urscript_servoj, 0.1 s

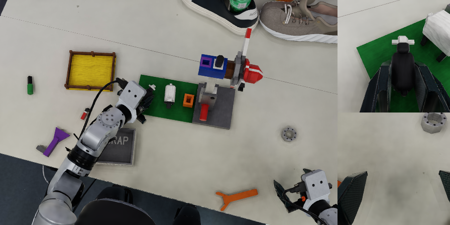R joints -4 -56 -19 32 17 10 72, 264 -331 38, 62 48 -62, 59 -81 -5, 82. L joints -27 20 -11 2 -19 44 -9, 385 85 23, 78 -36 -51, -41 -91 1, 21. Camera 79 -60 947, 28 8 -96, 27 -96 0
servoj([-0.0647, -0.9750, -0.3376, 0.5579, 0.2984, 0.1777, 1.2551]) # right
rq_move(0) # right
servoj([-0.4648, 0.3503, -0.2007, 0.0271, -0.3242, 0.7716, -0.1615]) # left
rq_move(188) # left

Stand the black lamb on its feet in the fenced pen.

servoj([-0.4710, 0.3532, -0.1918, -0.0009, -0.3329, 0.8066, -0.1591]) # left
rq_move(220) # left
